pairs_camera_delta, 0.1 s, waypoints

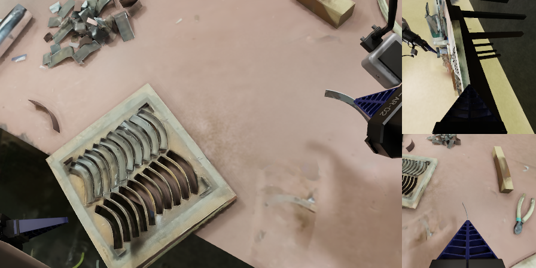R 215 -43 590, -36 -21 91, 68 -72 11, 2. L -233 148 737, 97 -16 19, -12 38 92, 0. Camera 698, -20 -32 -93

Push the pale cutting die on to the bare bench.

R: position x=+0 y=+0 z=+0 rotation rx=+0.2 ry=+0.0 rz=+0.5 grip=-2 | L: position x=+20 y=-18 z=-1 rotation rx=-0.3 ry=-2.9 rz=+8.3
